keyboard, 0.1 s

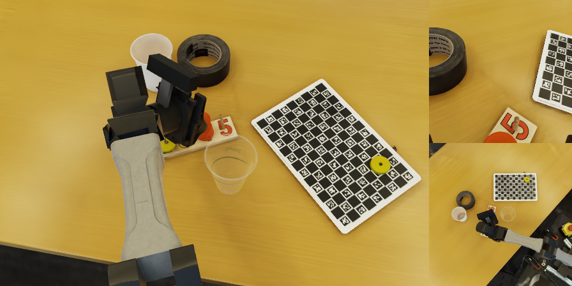R -42 688 446, 58 53 63, 77 -11 -63, 33. Camera 755, -1 86 51, 100 1 0

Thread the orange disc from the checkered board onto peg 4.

> x33
